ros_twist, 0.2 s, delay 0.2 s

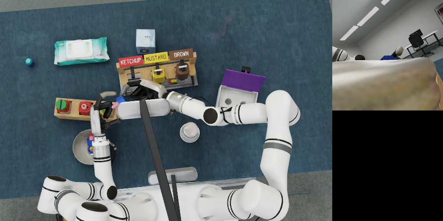R 363 130 243, -17 93 31, 80 31 -51, 36, tips -18 94 121, -34 129 145, -32 81 87, -42 81 67, -56 83 54. L 355 148 240, 36 -86 35, 84 47 26, 54, tips -2 88 128, 12 138 147, 18 80 84, 35 78 77, 50 82 63. Camera 63 27 1569, 18 -2 -98, -11 -99 0

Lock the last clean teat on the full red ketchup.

right_twist: {linear: {x: 0.000, y: 0.000, z: 0.000}, angular: {x: 0.00, y: 0.00, z: 0.00}}
right_gripper: {position: 0.000}
right_thumb: {thumb_x: 0.000, thumb_y: 0.000, thumb_z: 0.000}
right_index: {index_x: 0.000, index_y: 0.000, index_z: 0.000}
right_middle: {middle_x: 0.000, middle_y: 0.000, middle_z: 0.000}
right_ring: {ring_x: 0.000, ring_y: 0.000, ring_z: 0.000}
right_little: {little_x: 0.000, little_y: 0.000, little_z: 0.000}
left_twist: {linear: {x: -0.001, y: -0.002, z: 0.000}, angular: {x: 0.02, y: -0.01, z: 0.01}}
left_gripper: {position: 0.014}
left_thumb: {thumb_x: -0.004, thumb_y: 0.023, thumb_z: -0.029}
left_index: {index_x: 0.004, index_y: -0.047, index_z: -0.004}
left_middle: {middle_x: 0.000, middle_y: 0.000, middle_z: 0.000}
left_ring: {ring_x: 0.000, ring_y: 0.000, ring_z: 0.000}
left_little: {little_x: 0.000, little_y: 0.000, little_z: 0.000}
